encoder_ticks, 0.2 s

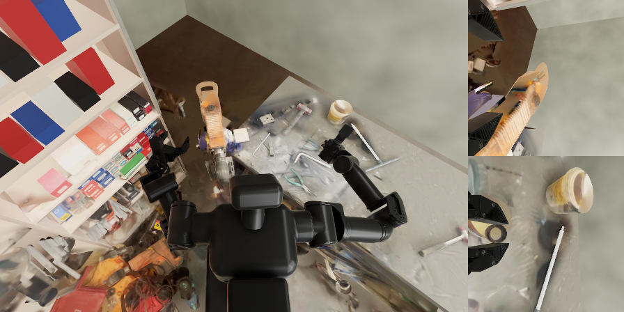R joints -7 -68 12 -114 -108 13 -75, 486 -491 88, 51 -49 -71, -70 -72 0, 30. L joints -3 7 28 -147 -9 69 -54, 480 322 220, 92 -29 -28, -30 -96 1, 103. Camera -158 48 1218, 46 1 -89, 0 -100 -1
1970,1275,2185,747,814,2198,1190,30,2015,2132,2372,376,1948,2833,1429,103

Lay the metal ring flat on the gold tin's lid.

1909,1314,2223,768,833,2224,1174,0,2015,2132,2372,376,1948,2833,1429,103
